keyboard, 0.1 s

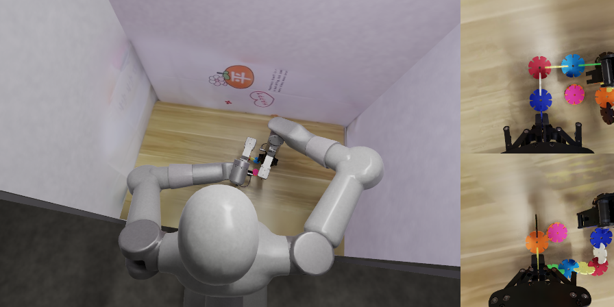R 169 1205 352, -8 97 -25, -95 0 31, 1. L 64 1207 329, 10 95 28, 95 -1 -30, 1. Camera 1261, 0 95 32, 100 0 0

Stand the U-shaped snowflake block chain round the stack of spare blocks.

R> d1 x1 L> d1 s1 x1
